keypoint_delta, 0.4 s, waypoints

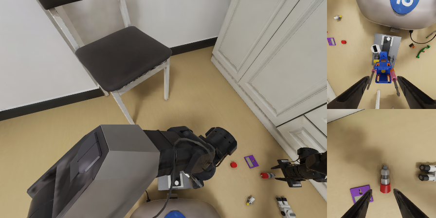R 601 748 38, -8 100 1, 3 1 -100, 42. L 71 473 78, -5 97 25, -97 1 -23, 55. Camera 823, 0 86 51, 100 0 0

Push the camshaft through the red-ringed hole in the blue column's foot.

R501559491500500503500499494 L500500500496500499504500501
